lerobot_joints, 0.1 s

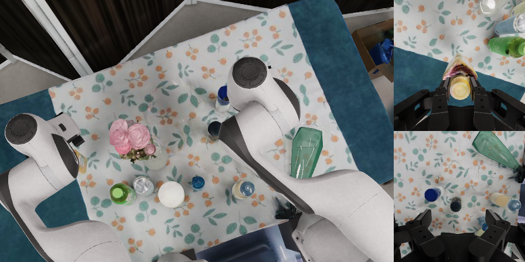R joints 4 -24 19 -130 4 105 64, 391 -79 369, -1 -7 -100, -100 -2 1, 85. L joints 1 -15 20 -132 7 116 41, 427 427 298, -3 1 -100, -94 -35 3, 28. Camera 156 137 1591, 17 -6 -98, -30 -95 1
{"right_j1.pos": 3.5, "right_j2.pos": -23.7, "right_j3.pos": 19.2, "right_j4.pos": -129.5, "right_j5.pos": 4.1, "right_j6.pos": 105.3, "right_j7.pos": 63.5, "right_grip.pos": 100, "left_j1.pos": 0.8, "left_j2.pos": -14.7, "left_j3.pos": 20.2, "left_j4.pos": -132.2, "left_j5.pos": 7.1, "left_j6.pos": 116.4, "left_j7.pos": 41.1, "left_grip.pos": 33}

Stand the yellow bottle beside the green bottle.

{"right_j1.pos": 3.3, "right_j2.pos": -19.2, "right_j3.pos": 20.4, "right_j4.pos": -130.6, "right_j5.pos": -0.6, "right_j6.pos": 111.1, "right_j7.pos": 60.9, "right_grip.pos": 91, "left_j1.pos": 3.9, "left_j2.pos": -21.7, "left_j3.pos": 19.9, "left_j4.pos": -139.4, "left_j5.pos": 8.1, "left_j6.pos": 118.7, "left_j7.pos": 44.5, "left_grip.pos": 1}
